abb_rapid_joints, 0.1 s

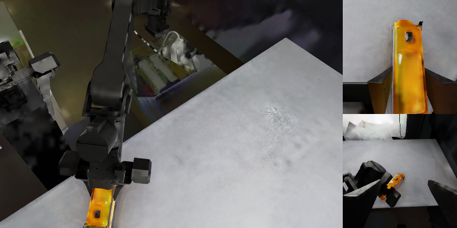R joints 1 71 74 -45 1 1, 354 -249 284, 75 -1 -66, -1 -100 0, 86. L joints -45 143 121 -37 4 -8, 418 -188 37, 32 -42 -85, -64 -75 13, 39. Camera 718 -232 709, -47 35 -81, 60 80 0
T_ROB_R: MoveAbsJ [0.7,70.6,74.4,-44.9,0.9,1.0], vmax, fine, tool0;
T_ROB_R: g_MoveTo 85.8;
T_ROB_L: MoveAbsJ [-45.2,143.1,121.2,-36.6,3.8,-7.9], vmax, fine, tool0;
T_ROB_L: g_MoveTo 38.8;

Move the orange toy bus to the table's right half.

T_ROB_R: g_MoveTo 86.0;
T_ROB_L: MoveAbsJ [-45.2,143.1,121.3,-36.6,3.8,-7.9], vmax, fine, tool0;
T_ROB_L: g_MoveTo 58.3;
